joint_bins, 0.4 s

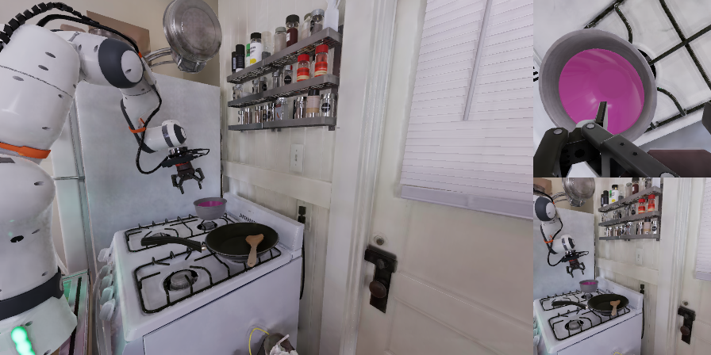R joints 22 21 24 -109 -30 124 8, 479 396 190, 19 -20 -96, -79 55 -27, 87. Camera 151 -570 442, 63 76 -18, 77 -64 3

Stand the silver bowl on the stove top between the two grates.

129 128 127 128 129 128 128 255
